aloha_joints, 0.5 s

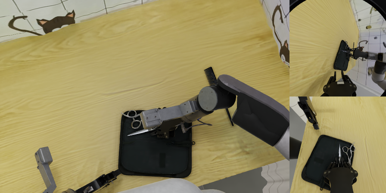R joints 8 49 -36 -114 0 32 58, 287 -72 28, 2 58 -81, 100 -4 0, 19. L joints 44 38 1 -130 -103 48 21, 187 76 54, 22 -76 -61, 17 -59 79, 22. Camera 110 9 1078, 26 -8 -96, -29 -96 0
[0.776, 0.655, 0.023, -2.275, -1.799, 0.842, 0.373, 0.31, 0.133, 0.851, -0.631, -1.984, -0.003, 0.554, 1.010, 0.27]

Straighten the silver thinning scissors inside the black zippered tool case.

[0.776, 0.655, 0.023, -2.275, -1.799, 0.842, 0.373, 0.31, 0.134, 0.874, -0.579, -2.032, 0.033, 0.628, 1.014, 0.27]
